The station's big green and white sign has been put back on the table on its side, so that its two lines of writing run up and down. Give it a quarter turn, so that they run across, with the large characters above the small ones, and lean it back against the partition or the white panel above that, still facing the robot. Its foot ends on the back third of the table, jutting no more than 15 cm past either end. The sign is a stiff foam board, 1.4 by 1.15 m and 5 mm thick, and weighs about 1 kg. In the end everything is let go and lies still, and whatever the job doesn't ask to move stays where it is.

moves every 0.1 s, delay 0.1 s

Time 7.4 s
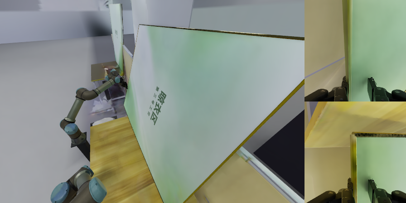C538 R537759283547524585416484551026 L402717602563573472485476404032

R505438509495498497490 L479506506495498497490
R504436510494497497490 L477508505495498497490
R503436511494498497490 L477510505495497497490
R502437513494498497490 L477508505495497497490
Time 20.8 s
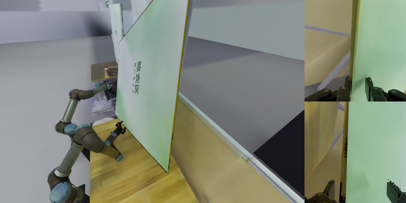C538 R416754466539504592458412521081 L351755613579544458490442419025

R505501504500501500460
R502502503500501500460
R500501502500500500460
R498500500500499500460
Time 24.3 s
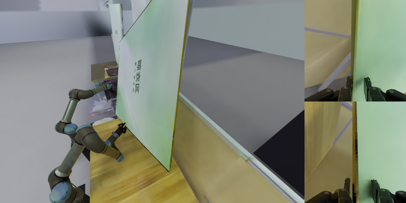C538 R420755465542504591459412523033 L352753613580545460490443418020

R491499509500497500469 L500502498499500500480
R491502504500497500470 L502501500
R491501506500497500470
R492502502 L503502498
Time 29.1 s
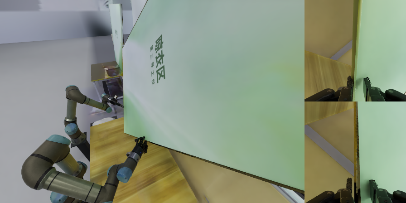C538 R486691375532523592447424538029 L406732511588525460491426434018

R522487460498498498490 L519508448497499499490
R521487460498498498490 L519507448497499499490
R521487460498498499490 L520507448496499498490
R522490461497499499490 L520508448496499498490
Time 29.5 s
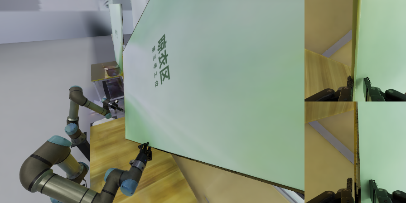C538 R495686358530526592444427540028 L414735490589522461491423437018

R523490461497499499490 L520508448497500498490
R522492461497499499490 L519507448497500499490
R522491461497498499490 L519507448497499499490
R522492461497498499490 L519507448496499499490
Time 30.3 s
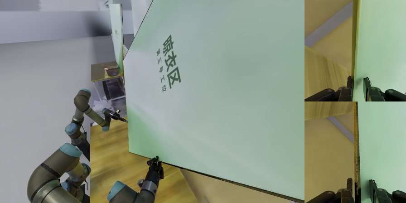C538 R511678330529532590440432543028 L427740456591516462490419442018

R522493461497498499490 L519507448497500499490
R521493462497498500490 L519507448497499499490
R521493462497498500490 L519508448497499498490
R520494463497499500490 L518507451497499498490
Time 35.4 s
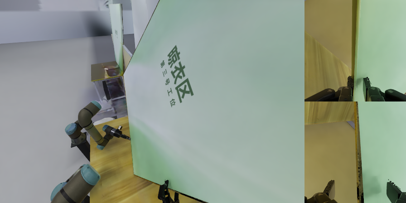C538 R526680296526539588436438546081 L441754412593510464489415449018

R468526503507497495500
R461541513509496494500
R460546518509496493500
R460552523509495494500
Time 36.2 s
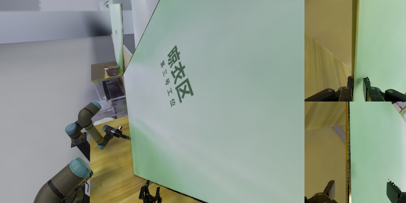C538 R498712309521515597424441526081 L441754412593510464489415449018

R474543525504497497500
R482530518
R489520512
R495508505
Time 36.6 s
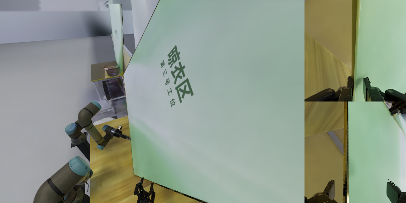C538 R491724316518511598422442521081 L441754412593510464489415449018

R498503502
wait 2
R505500503
R509501506
R514502510
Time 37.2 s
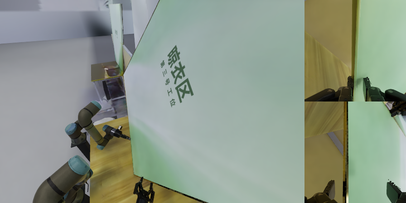C538 R492725318518511598422442522081 L441754412593510464489415449018

R516504512
R513503511501500500490
R509503508501500500490
R504502503500500500464
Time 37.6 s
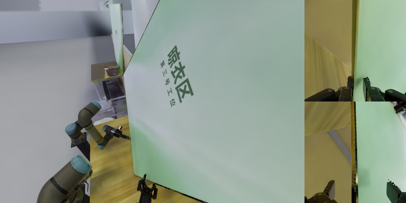C538 R496726322518511598421442521071 L441754412593510464489415449018

R502501501500500500472
R501501499500500500474
R500500500500500500489
hold
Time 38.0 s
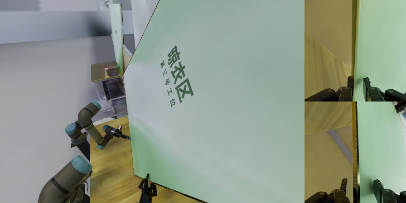C538 R496726322518511598421442521044 L441754412593510464489415449018

hold
hold
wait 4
R500500500500500500491
R500500500500500500491
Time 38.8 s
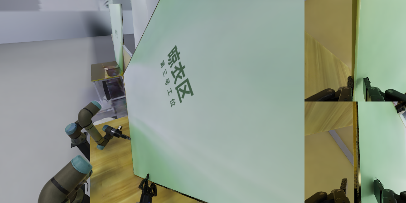C538 R497726322518511598422442521044 L441754412593510464489415449018

R500500500500500500491
hold
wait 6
R500500500500500500492
R500500500500500500492
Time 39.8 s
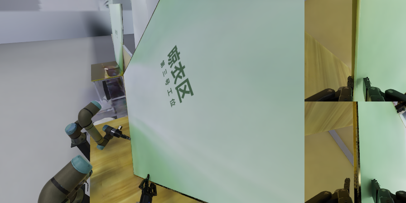C538 R497726322518511598422442521035 L441754412593510464489415449018

R500500500500500500493
hold
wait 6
R500500500500500500490
hold
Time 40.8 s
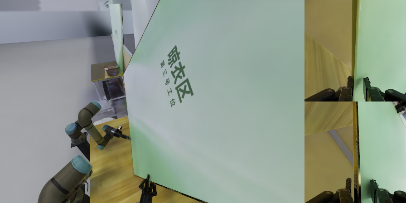C538 R497726322518511598422442521031 L441754412593510464489415449018

hold
hold
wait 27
L500501500500500500540
L500502500500500500540
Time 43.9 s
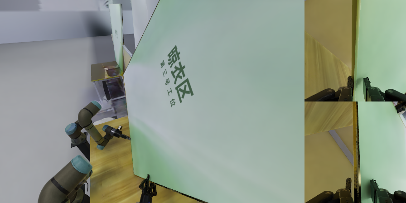C538 R497726322518511598422442521031 L441754412593510464489415449018

L500502500500500500540
L500500500500500499540
L500499500500500499539
L500499500500500500526
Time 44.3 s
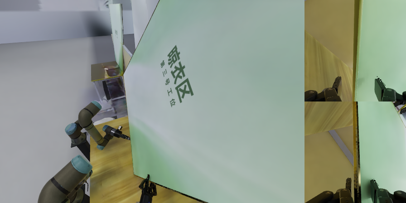C538 R497726322518511598422442521031 L441755412593509464489415449066

L500500500500500500513
hold
hold
hold
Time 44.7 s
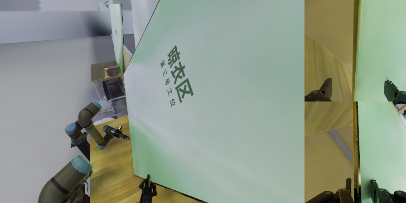C538 R497726322518511598422442521031 L441755412593509464489415449080

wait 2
L493501499
L486502498
L467498499
L453493500
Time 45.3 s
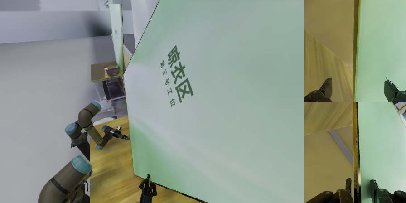C538 R497726322518511598422442521031 L437756412593510464489415449080

L445476513503501499500
L448463525507502499500
L460450541513502498500
L469449547515503498500
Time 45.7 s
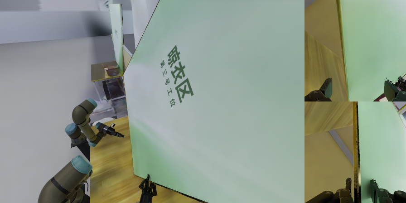C538 R497726322518511598422442521031 L417745419592512463487419443080

L480447554517503497500
L483447556517504497500
L488448558517503497500
L490449559517503497500
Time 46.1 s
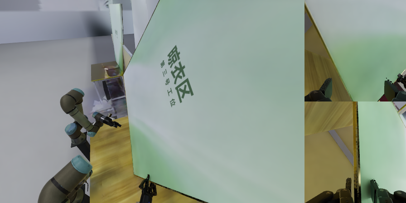C538 R497726322518511598422442521031 L411726439591518462482434427080

L492451560517503497500
L492451561517504497500
L493452562516503497500
L493452562516503497500
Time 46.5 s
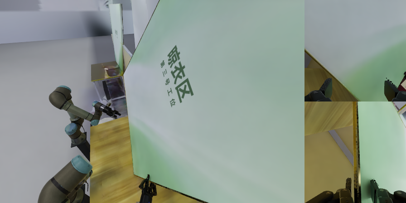C538 R497726322518511598422442521031 L408709461590523462477451416080

L493453562515503497500
L493453562515503497500
L494454563515503497500
L495455563515503497500
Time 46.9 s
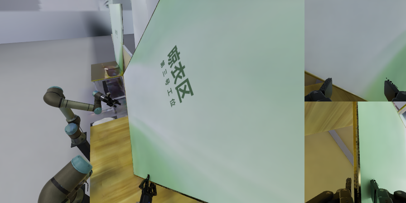C538 R497726322518511598422442521031 L406694481589527464473467410080

L495455564514503497500
L495457564514503498500
L495457564514502498500
L496457564513502498500
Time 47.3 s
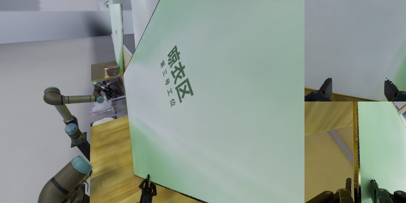C538 R497726322518511598422442521031 L404678504589531466469485406080

L496458564512502498500
L496458565512503498500
L496458565512503498500
L497458566511502498500
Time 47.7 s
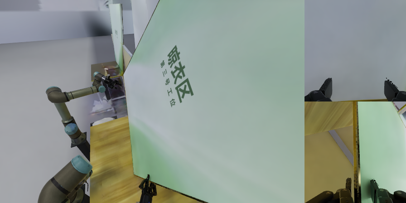C538 R497726322518511598422442521031 L402662527588534468466501406080

L498459566510502498500
L499461566510502499500
L500462566509502499500
L501463567507501499500
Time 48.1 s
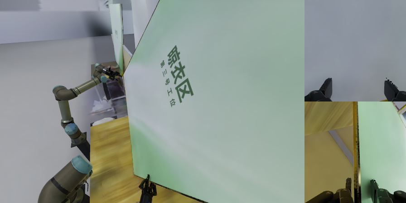C538 R497726322518511598422442521031 L401648551588537470463513408080

L503469558504500499500
L505476548
L505486530
L504492519
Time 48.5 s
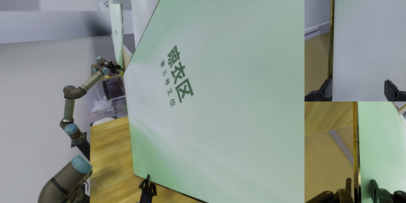C538 R497726322518511598422442521031 L403637571588538472463518409080

L501498507
L500499503
hold
hold
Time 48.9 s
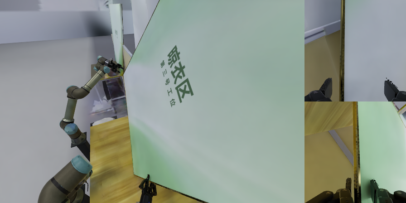C538 R497726322518511598422442521031 L403636575588538472463518409080

hold
L507505499501500499500
L515510498501499499500
L526516497
L530517498
L523514500
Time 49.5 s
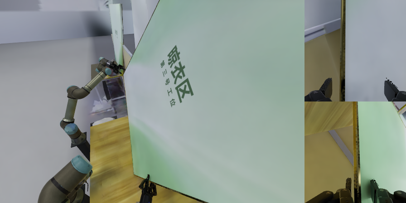C538 R497726322518511598422442521031 L409639574589537473464520409080

L515511502
L506505501500499500480
L505503499500499500480
L502502499500500500472
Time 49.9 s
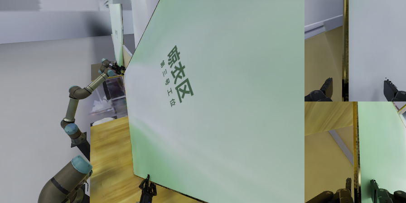C538 R497726322518511598422442521031 L414643575589537474465519409070

L501498499501500500489
L501498500501500500483
L501500501500500500491
L500499501500500500483
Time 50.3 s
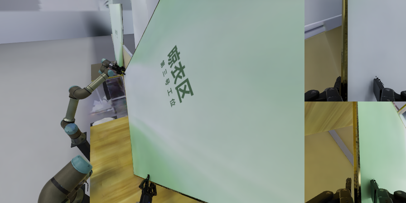C538 R497726322518511598422442521031 L415643574589537474465520409047

L500500501500500500488
L500500501500500500460
L500500501500500500460
L500500501500500500460
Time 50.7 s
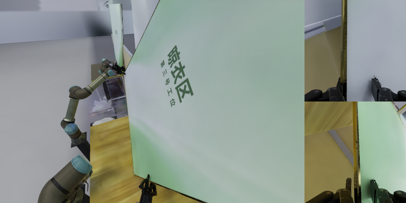C538 R497726322518511598422442521031 L415643574589537474465520409044

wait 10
R500499500 L500499501
R501497500 L501497500
R502494501 L502494501
R503490502 L503491500
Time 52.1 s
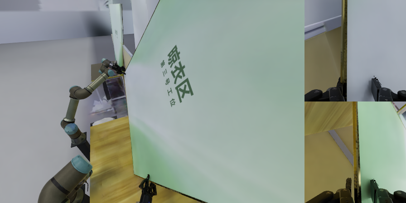C538 R497726322518511598422442521030 L415642575589537474465520409044

R504488502 L503492501
R506486502 L503493501
R508485502499500499490 L502500503499499499490
R511484503498499498490 L501504504498499498490
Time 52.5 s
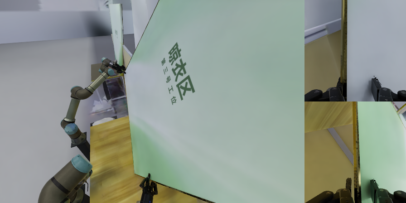C538 R498722323518511598421442521030 L416640575589537474465520408044

R513485503497499498490 L498517504497499497490
R515485503497498497490 L494520503497499497490
R517489502496498497490 L492535503496498497490
R518490502495498497490 L491540503495498496490
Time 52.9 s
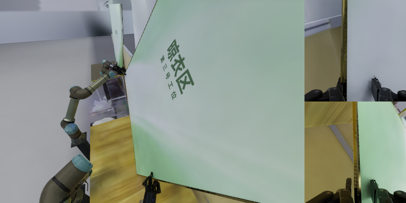C538 R503717323517514597419445522030 L415647578591534474467517407044

R519491502494498497490 L490550503494498496490
R520491503495497496490 L491551502494498495490
R521491503495497496490 L492554500494498495490
R520492503494497496490 L493555499494498495490
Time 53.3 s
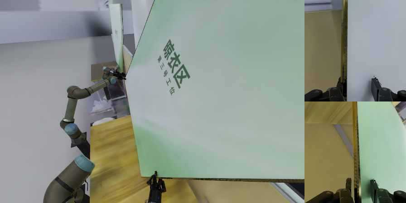C538 R511714324516520597416451524030 L412665580593527475471513405044

R518493502494498496490 L494557499494499496490
R518493502494497496490 L495558498494499496490
R518494502495497496490 L497557496495499496490
R519494503495497496490 L498558495494498496490
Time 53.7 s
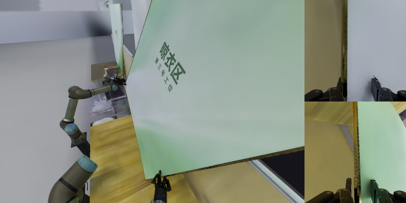C538 R519711324514527595412458524030 L409689579595519476474507404043

R518495503495498496490 L499558494494498496490
R517495503494498496490 L499558493494498496490
R516496502494498496490 L501558492495499496490
R516496502495498496490 L502557491495499496490
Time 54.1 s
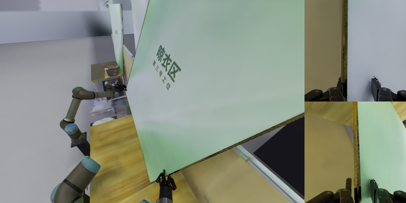C538 R524710325513532594410464525030 L409707578597513478477502403043

R516496502495498496490 L504558490495499496490
R516497502495498497490 L504558489494499496490
R516498502495498497490 L506558488494499496490
R516498502495498496490 L506557487494499496490
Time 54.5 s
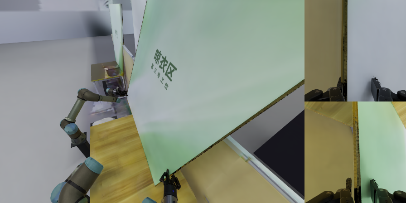C538 R531708325513538592408471525030 L410731575598506479479497402043

R515498502495498496490 L507556486495499497490
R515499502495498496490 L508557486495499497490
R514499502495498497490 L508554485496499497490
R514499502496499497490 L509551485496499496490
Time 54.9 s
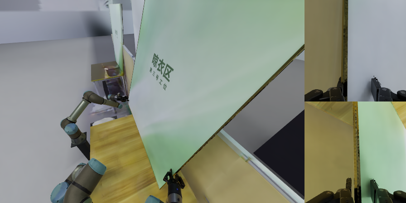C538 R537708325513543590406477524030 L412752571598501481481491402043

R511502502496499498490 L508545486496499497490
R509504502497499498490 L508541488496500497490
R506508502497499498490 L505536490497500498490
R504509501 L504532490
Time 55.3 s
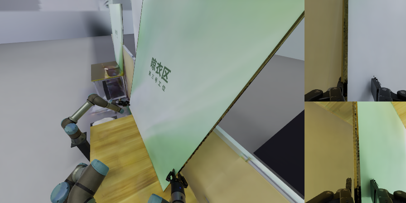C538 R541709325513546588405481524030 L414768567598496482482488402043

R502510501 L502524492
R500507501 L502518494499500499490
R499508501 L501510496
R498507501 L501507496
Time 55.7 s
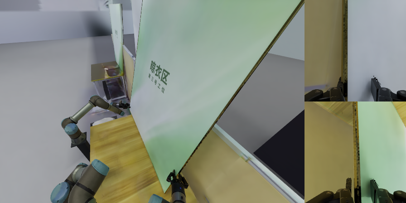C538 R541712325514547587405482524030 L414775565598495483482487402043

R498505501 L501503497
R498503501 L501503497
R498500502 L501501497
R498499502 L501500497
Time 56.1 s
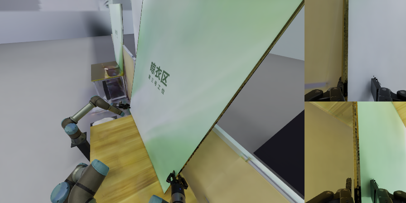C538 R541714325514547587405482524030 L414777565598495483483487402043

R499498502 L501499497
R499498502 L502499497
R499498502 L502499497
R499499502 L502499497
R499499502 L501500497
R499499502 L501500497
R499499502 L501500497
R499499502 L502499497
R499499502 L502499497
R499499502 L501499497
R499499502 L501499497
R499501501 L501501497
R498503501 L501501497
R498504501 L501502498
R498504501 L501501498
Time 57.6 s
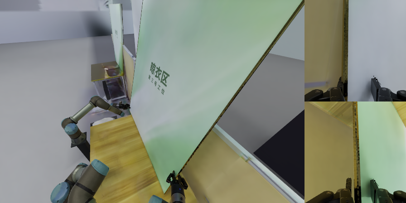C538 R541715324514546587405482525030 L414777565598495483483486402043

R498503501 L500501498
R498504501 L500501498
R498505500499499500540 L500501497501501500538
R498505500499499500540 L500501497501501500538
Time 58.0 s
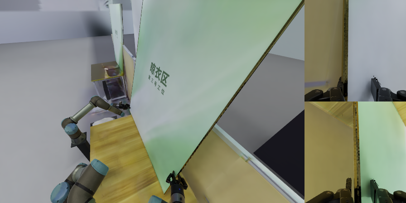C538 R541715325514546588405483525030 L414778565598495483483486402043

R498505500499499501540 L500501497500501500538
R500502500500500501540 L500501500499500500529
R500502500500500500527 L500501500499500500517
R500502500500500500514
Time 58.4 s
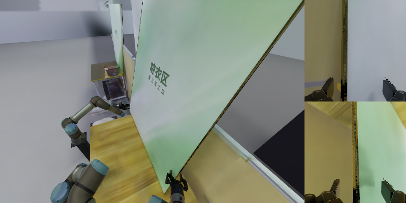C538 R540716325513547587405482524073 L414778565598495482482487403078

hold
R500498500
hold
hold
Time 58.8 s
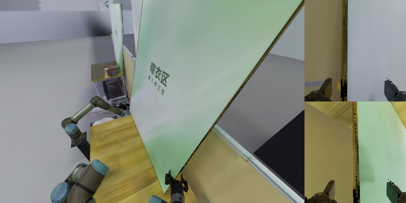C538 R540716325513547587405482524080 L414778565598495482482487403080

R499499495 L496499502
R497498491 L491498504
R491496479 L478494507501500501500
R486495470 L469490509501500502500
R478491463 L459481508501500505500
